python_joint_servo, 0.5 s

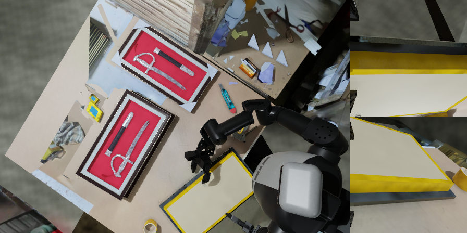R joints -39 -12 65 -80 -66 50 22, 267 218 65, -27 84 -47, 65 -20 -73, 92. L joints 85 9 4 -111 93 -10 -34, 5 324 23, 83 7 -55, 55 -22 81, 90. Camera 555 17 1343, 1 -5 -100, -87 -49 2
right.servo_j([-0.676, -0.207, 1.140, -1.396, -1.152, 0.865, 0.389])
right.gripper.move(0.092)
left.servo_j([1.476, 0.163, 0.071, -1.931, 1.622, -0.172, -0.595])
left.gripper.move(0.090)

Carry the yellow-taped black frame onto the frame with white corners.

left.servo_j([1.439, 0.254, -0.019, -1.919, 1.672, -0.277, -0.594])
left.gripper.move(0.035)
